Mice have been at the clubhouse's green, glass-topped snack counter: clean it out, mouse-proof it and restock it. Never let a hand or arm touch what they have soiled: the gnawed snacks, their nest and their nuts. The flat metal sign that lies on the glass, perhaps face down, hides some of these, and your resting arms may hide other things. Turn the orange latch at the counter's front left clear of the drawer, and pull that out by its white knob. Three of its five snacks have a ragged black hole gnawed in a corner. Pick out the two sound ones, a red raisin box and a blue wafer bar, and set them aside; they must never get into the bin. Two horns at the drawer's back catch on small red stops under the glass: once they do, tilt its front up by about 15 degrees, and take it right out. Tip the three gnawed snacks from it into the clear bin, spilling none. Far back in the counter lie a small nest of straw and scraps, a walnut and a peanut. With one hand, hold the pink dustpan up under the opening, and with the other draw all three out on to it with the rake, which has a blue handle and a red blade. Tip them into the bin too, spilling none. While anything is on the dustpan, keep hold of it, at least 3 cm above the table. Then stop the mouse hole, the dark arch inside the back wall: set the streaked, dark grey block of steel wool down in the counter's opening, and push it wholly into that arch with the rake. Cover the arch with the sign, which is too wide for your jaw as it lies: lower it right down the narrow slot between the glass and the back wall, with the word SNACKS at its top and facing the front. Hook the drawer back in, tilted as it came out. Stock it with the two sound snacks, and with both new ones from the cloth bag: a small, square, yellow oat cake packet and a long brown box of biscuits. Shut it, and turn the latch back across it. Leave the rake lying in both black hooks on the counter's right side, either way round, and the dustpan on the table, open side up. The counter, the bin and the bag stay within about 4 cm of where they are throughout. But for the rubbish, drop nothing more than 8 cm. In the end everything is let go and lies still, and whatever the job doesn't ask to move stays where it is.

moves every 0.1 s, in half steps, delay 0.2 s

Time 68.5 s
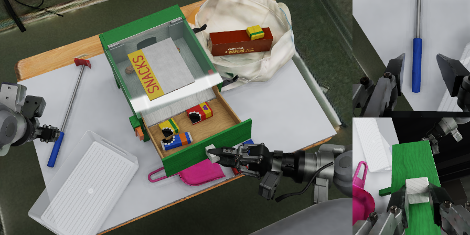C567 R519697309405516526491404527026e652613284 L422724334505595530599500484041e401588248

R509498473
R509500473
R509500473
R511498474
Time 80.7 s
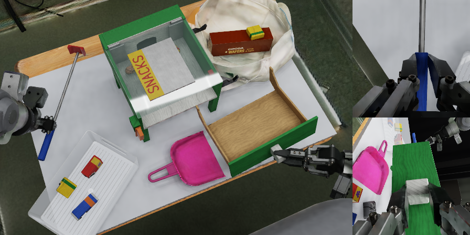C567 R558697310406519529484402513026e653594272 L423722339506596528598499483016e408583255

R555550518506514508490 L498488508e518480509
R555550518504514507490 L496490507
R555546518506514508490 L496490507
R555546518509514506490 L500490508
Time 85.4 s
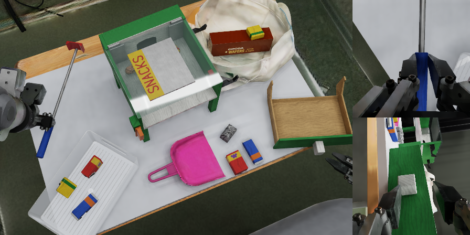C567 R603729319421496562503400498042e657640253 L423719339506595529599499483016e414577258

R451458491474508514500e513436497
R434466493469510517500e509446488
R432464499468514521500 L500484500
R431466497468510521500 L500468500
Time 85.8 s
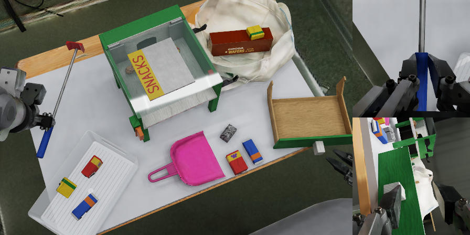C567 R597723319426500568511401512042e659632252 L423719339506595529599499483016e414576258

R431468497469510523500e504466501 L502450500503500495490
R431470497469510523500e503476488 L503440497505498487490
R438466501471512526500 L505450495510494478490
R438466501471512526500 L511464497514494471490
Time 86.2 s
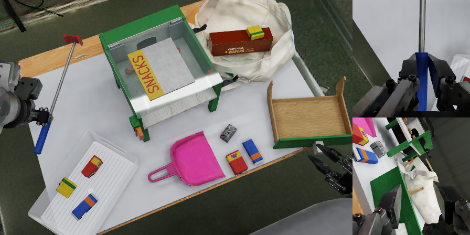C567 R583716320434507575530411534042e660624253 L424710340510594531599495484016e413573253

R438470499473510526500 L523476491512494468490
R437470496472510528500 L531476493512492468490
R443474498472510528500 L545474493513492466490
R441472495474510528500e500504498 L552474491515492465490
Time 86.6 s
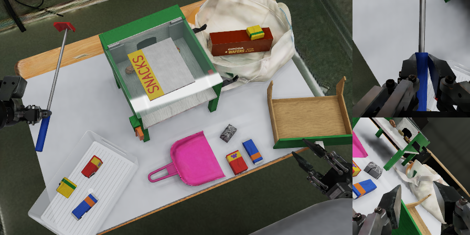C567 R574711321440510579547424545042e660621254 L427703340526588540597478487016e406574243

R445474496476510529500e500510492 L563474489515494465490
R449472499477510531500 L570476485513494466490
R452476500478508529500 L574478484513494466490e465546452
R455476499478508528500 L577480483512494468490e464550454
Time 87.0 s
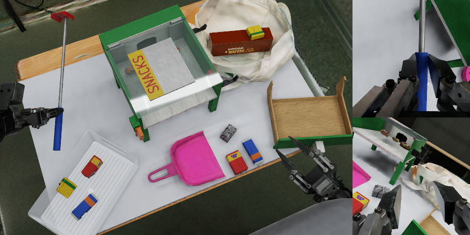C567 R563707321444514582564445553042e660622254 L437697339543574552589456488016e399579233

R469484498487506519500 L555488487507498479490
R472484497489504520500 L557486488507498479490
R471486501483506525500 L565478490511496474490
R471484499487504519500 L560488484505498479490
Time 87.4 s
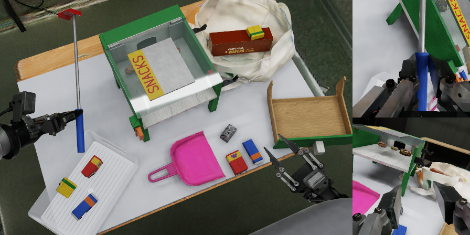C567 R556703321446515583575464555042e660624253 L449692337554560559580441487016e394586226

R473482499489504520500 L559488486507498479490
R471484499485506527500e497526470 L569480489511496474490e484546483
R473486499488506524500e498526468 L562488483506496477490e485544486
R477484500488506522500 L564486485508496477490
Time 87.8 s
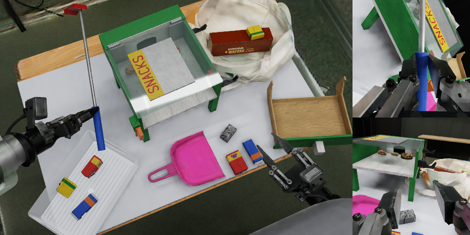C567 R551700321447516583582485555042e660628251 L462688336561544565568429485016e391593224

R475484500485504525500 L569482487510496476490
R475486500488502522500 L565488482505498479490
R477486500490502522500e496526468 L564486483505498479490
R478486498487504528500e494528459 L570480485510496476490
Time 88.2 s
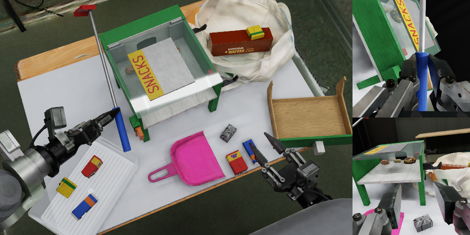C567 R547698321448516584585501552042e659632248 L472685334564532570559421482016e389600223

R485486502490506524500 L565486482508498477490e495548511
R481486501490504522500 L565486482506498477490e497554514
R480486499489502528500 L568480486511496474490
R482486499492500525500e491520463 L564484483508498477490
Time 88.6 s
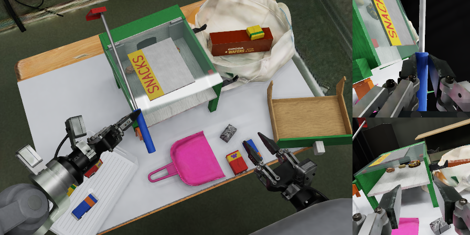C567 R543696321448515584585522548042e658637242 L484681332565515574545414478016e389609227

R484490500490500522500e490522452 L562486483505498479490
R491490504487504528500 L568478486511496474490
R489488501492502523500 L560486484508498477490e507574514
R484488498492500523500e490518468 L558488484506498477490e511586507
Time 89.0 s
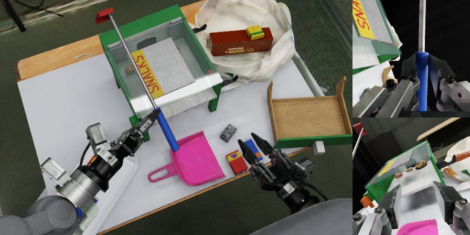C567 R540694321447512584579543544042e656641236 L497676330564498577531409472016e390620233

R484490498486498529500e485522447 L559476488511494472490
R494492500491500520500 L549484488507496479490
R498492501492500523500 L542488490505496479490e520580501
R492492500488498532500e488518476 L548478492511494474490e532604496
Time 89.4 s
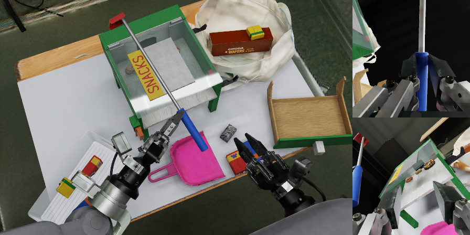C567 R537692320444509582571557542042e655644232 L506673328561485578518407467016e393635237

R488492499487496536500e487522472 L542486490507496479490
R491490502487498536500 L522494495503498486490
R494492500487496534500 L507494498503498495490e508536477
R493492496487492534500e481518460 Le502530469
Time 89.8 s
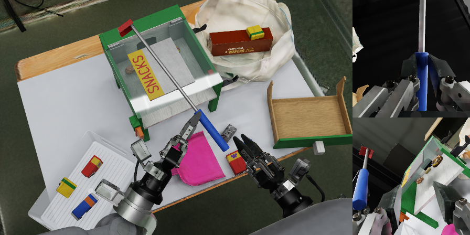C567 R535691320441504581554576536042e653647227 L514670326556472578506407463016e398650238

R493494496489490534500e474522442
R503494505489494534500
R499494504488492532500 Le500518475
R495490503488490532500e485520480 Le502524468
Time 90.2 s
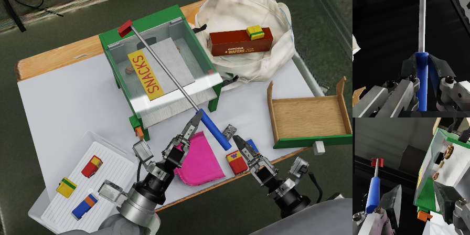C567 R534689319436496577530591530042e649650221 L515670326555471579505408462016e399654235

R493488502487488534500e482522481
R497488505489490534500
R495488505490486532500
R491490504488484532500 Le503520472
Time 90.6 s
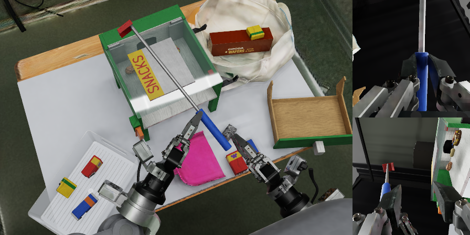C567 R532686319432485572500598520042e647654219 L515670326555471579505408462016e399658230

R489488503488482530500 Le505526466
R489488501488482532500
R491488502488482530500
R491490504488480530500
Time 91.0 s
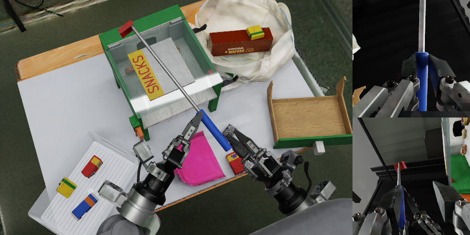C567 R531684320429477566478597510042e646657222 L515670326555471578505408462016e399660227

R491488504491480529500 Le506518477
R491490504489480526500e492522523 Le507522471
R493494502494486517500 L497500503
R495492503494488517500
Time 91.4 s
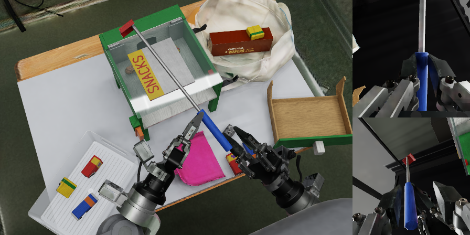C567 R529681320426466558456590496042e646661227 L515670326555471578505408462016e400661225

R493490502490484522500
R493492502494488517500 Le505514479
R497496503498494510500 Le506518475
L496502501
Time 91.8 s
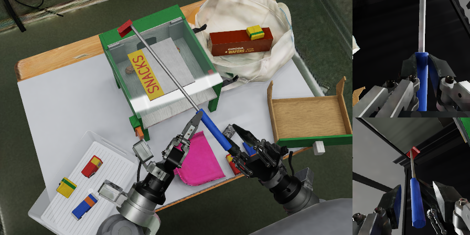C567 R528680320425459552445582486042e645664230 L515669326555471578505408462016e400663223

hold
hold
hold
hold
